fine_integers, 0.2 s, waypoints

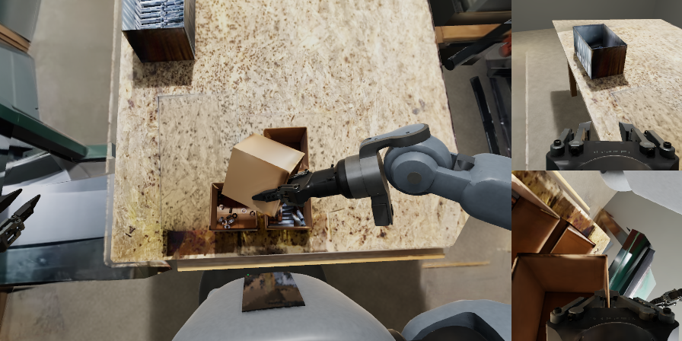R 257 0 243, -2 86 -51, -52 43 74, 3. L 300 449 259, 76 -32 -57, -38 -92 2, 39. Camera 171 10 861, 22 -2 -98, -10 -100 0
25722,22,24332,-6915,24357,13944,298,29987,44919,25853,25769,-4970,13400,3900

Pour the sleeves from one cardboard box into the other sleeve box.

27278,2027,25516,-4815,26753,11978,76,29974,44934,25827,25771,-4971,13392,4006
